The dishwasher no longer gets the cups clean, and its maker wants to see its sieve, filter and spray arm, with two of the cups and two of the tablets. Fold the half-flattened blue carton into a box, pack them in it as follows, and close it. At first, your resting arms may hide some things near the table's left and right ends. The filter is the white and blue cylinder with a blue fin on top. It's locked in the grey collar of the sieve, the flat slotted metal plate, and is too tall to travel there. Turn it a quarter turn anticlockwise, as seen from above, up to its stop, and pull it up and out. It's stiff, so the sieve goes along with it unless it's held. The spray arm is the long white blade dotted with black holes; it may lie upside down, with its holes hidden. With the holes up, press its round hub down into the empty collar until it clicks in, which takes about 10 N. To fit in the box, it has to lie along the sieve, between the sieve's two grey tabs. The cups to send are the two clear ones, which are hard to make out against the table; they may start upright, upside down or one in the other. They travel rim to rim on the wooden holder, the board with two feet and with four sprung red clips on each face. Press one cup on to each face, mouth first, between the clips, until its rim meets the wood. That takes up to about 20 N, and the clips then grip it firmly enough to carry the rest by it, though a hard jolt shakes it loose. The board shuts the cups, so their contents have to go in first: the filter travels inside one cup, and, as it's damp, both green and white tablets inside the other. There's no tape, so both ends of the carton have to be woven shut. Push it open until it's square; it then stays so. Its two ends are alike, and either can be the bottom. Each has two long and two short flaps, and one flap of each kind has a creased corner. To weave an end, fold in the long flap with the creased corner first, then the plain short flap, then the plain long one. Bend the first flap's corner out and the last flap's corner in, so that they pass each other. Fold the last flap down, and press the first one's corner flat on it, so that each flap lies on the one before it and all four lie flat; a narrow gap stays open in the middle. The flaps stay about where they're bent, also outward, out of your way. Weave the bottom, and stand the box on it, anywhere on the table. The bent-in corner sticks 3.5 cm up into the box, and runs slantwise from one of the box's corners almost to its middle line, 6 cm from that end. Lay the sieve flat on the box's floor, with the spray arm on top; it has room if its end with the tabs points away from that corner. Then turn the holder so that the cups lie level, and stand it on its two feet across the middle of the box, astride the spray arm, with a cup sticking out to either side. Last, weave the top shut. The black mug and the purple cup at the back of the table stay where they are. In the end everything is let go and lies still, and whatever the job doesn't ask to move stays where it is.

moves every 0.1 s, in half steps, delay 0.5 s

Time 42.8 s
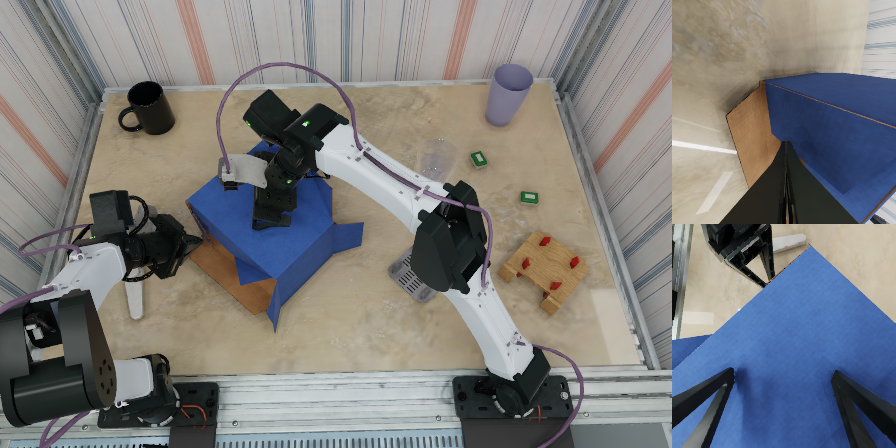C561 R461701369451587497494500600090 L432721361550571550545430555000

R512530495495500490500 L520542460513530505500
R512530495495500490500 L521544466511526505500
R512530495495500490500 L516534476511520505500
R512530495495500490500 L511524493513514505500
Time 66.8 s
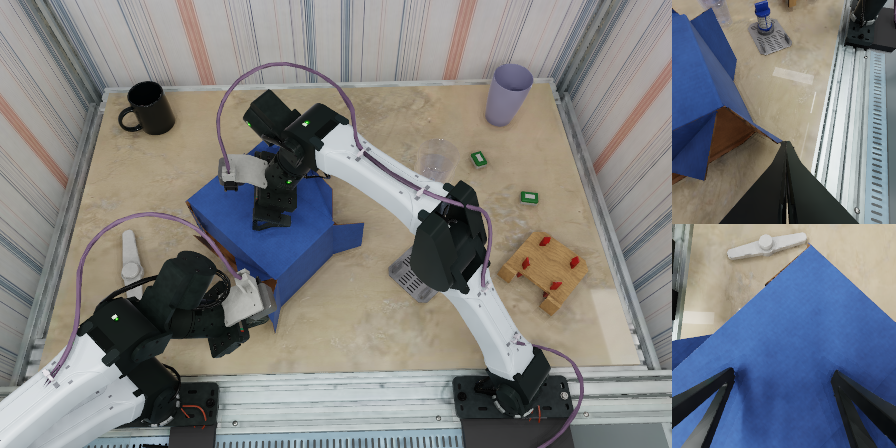C561 R461701369451587497494500600090 L469707320567570524533501405000

R510530497495500490500 L509490505503500494500
R510528497495500490500 L502494504
R510528497495498490500 L500496502
R510530497495500490500
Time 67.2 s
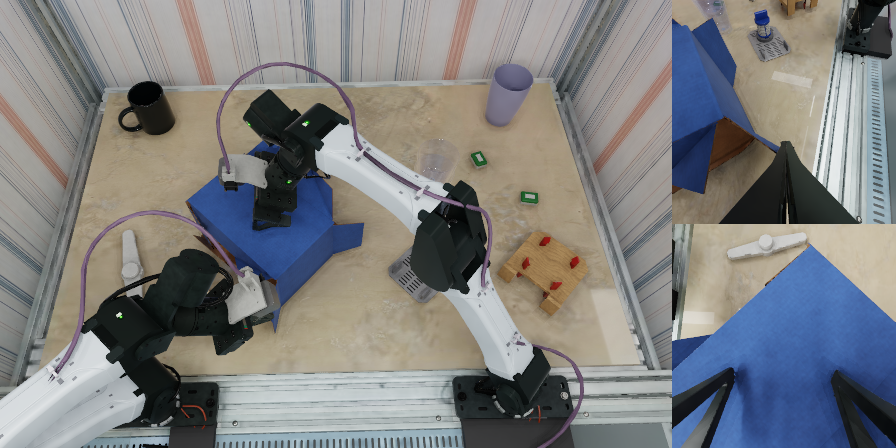C561 R461701369451587497494500600090 L472705321571567523531500405000

R510528497497500492500
R510528497497500492500
R510530497497500492500 L496506504500502500500
R510530497497500492500 L493512509500504498500
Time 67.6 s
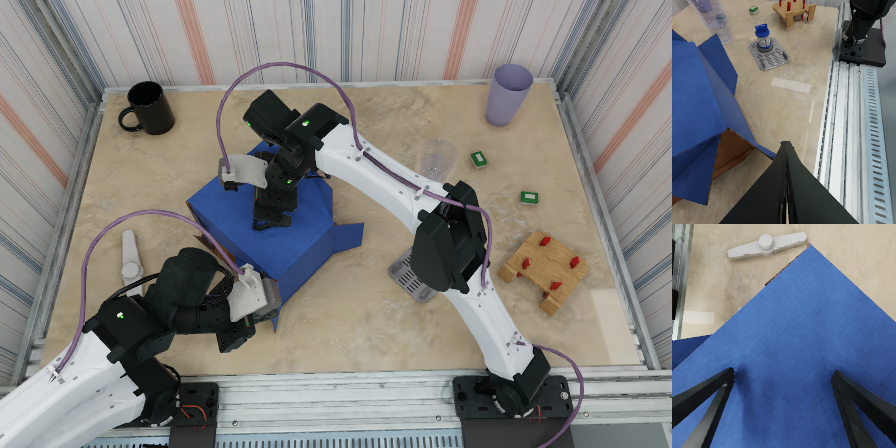C561 R461701369451587497494500600090 L474704321573564523530500405000

R510530497497500492500 L485520508
R510530497497500492500 L478524506498506502500
R510530497497500492500 L474522505500508502500
R510530497497500492500 L472522505498510502500
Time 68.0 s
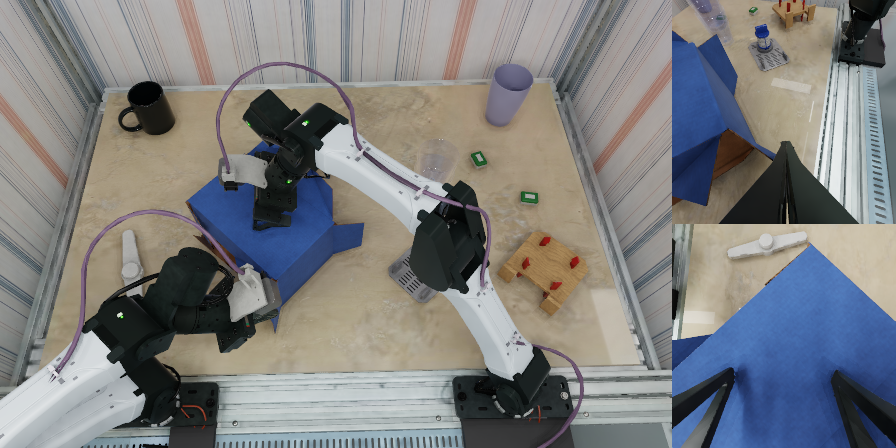C561 R461701369451587497494500600090 L474704321573564523530500405000

R510528497497500492500 L473528513500510504500
R510530497497500492500 L478534518502510504500
R510530497497500492500 L486536519505510506500
R510530497495500492500 L492534523509508505500
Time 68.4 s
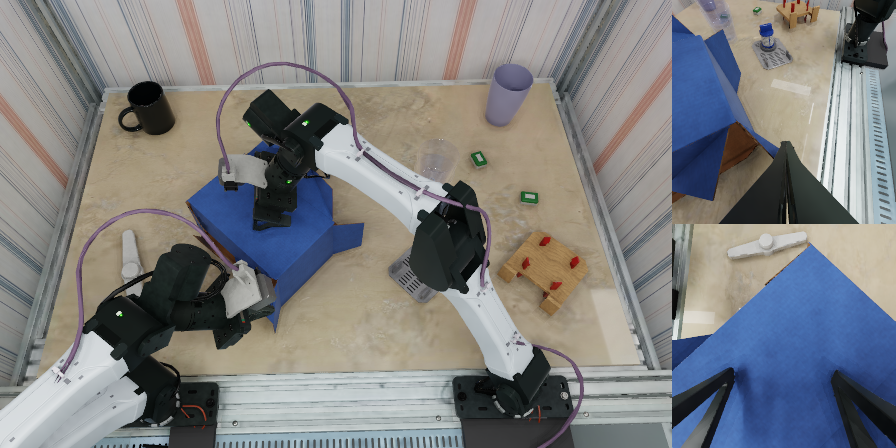C561 R461701369451587497494500600090 L470705325575562525533499405000

R510530497497500492500 L495522513507508505500
R510530497497500492500 L494518503503504506500
R510530497497500492500 L486514481496504504500
R510530497495500492500 L479516466492504505500
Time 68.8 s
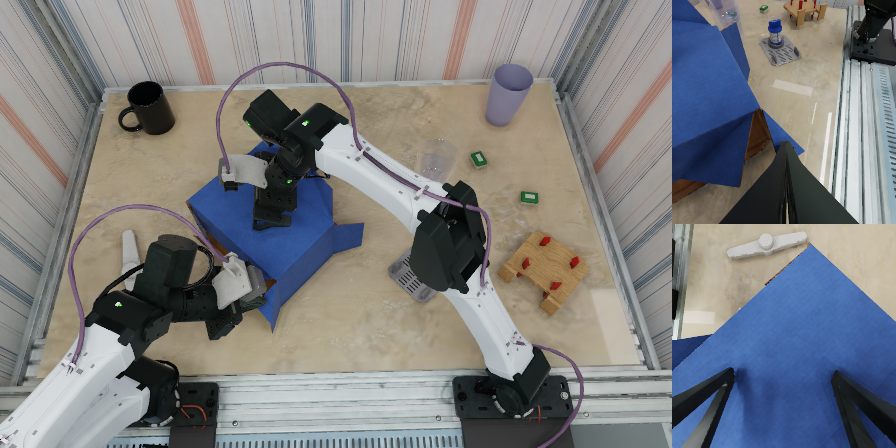C561 R461701369451587497494500600090 L467709328574563524533498406000

R510530497497500492500 L470518457493504507500
R510530497497500492500 L469516451493504507500
R510530497497500492500 L472518459499502512500
R510530497497500492500 L477522466504500518500
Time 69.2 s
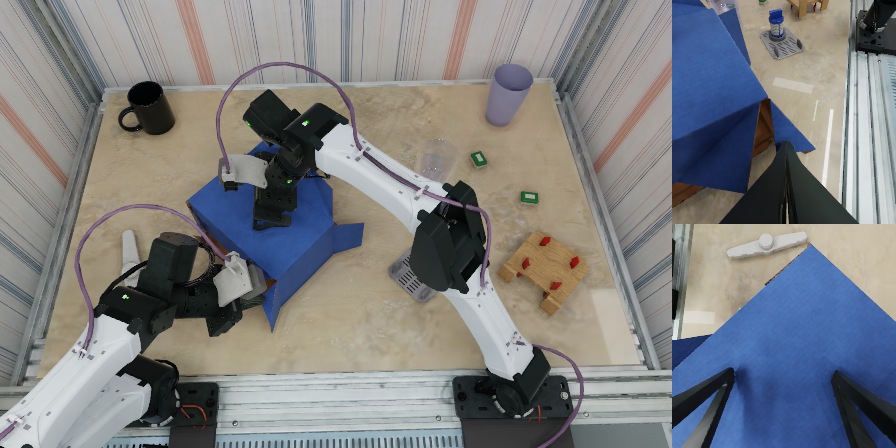C561 R461701369451587497494500600090 L466712330573564524532500405000

R510530497497500492500 L478526478511494527500
R510530497497500492500 L477528488517488532500
R510530497495500492500 L477530492515482535500
R510530497495500492500 L474530499515476533500
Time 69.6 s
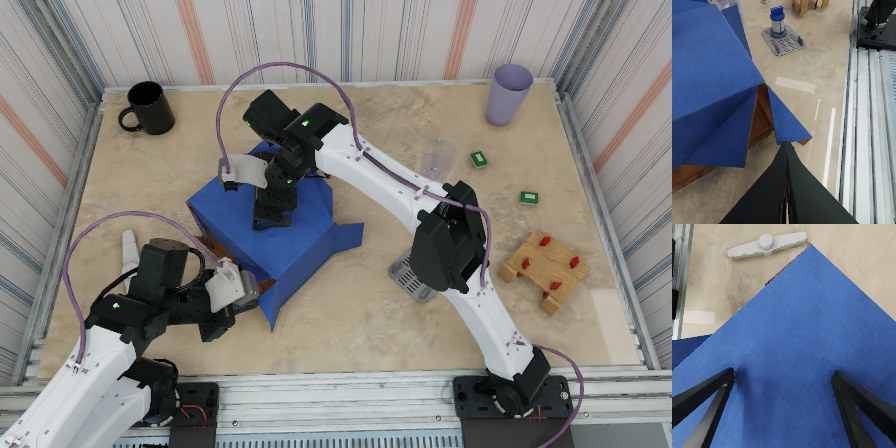C561 R461701369451587497494500600090 L463711327572564527533502406000

R510530497497500492500 L474526501513472531500
R510530497497500492500 L472524505515470529500
R510530497497500492500 L471520509517470526500
R510530497497500492500 L467518513519470526500
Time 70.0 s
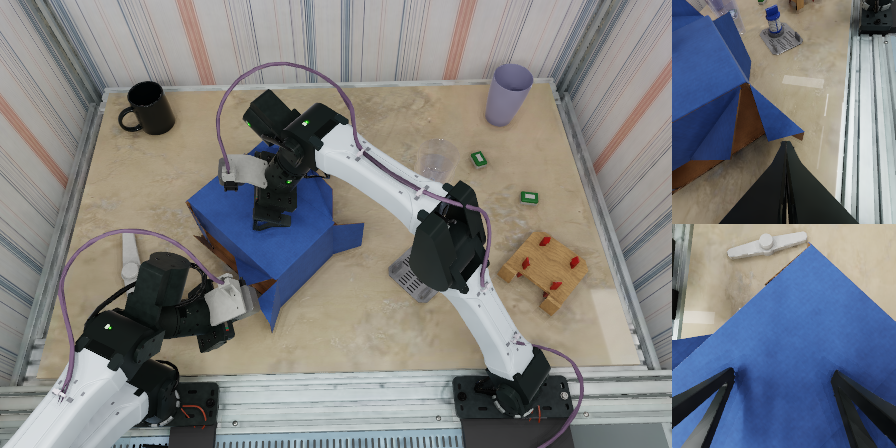C561 R461701369451587497494500600090 L464711324568565533530517406000

R510530497497500492500 L467514513521470526500
R510530497497500492500 L469512513523470526500
R510530497497500492500 L471512513525470526500
R510530497497500492500 L469510515527470527500
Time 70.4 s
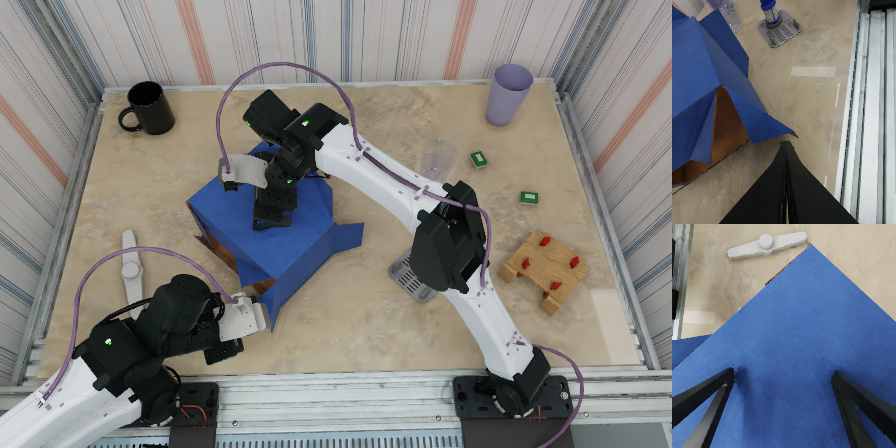C561 R461701369451587497494500600090 L465713321560569541530528409000

R510528497497500492500 L472506517533470529500
R510530497495500492500 L476500516537470529500
R510530497497500492500 L483494516543470528500
R510530497497500492500 L494482517547472528500
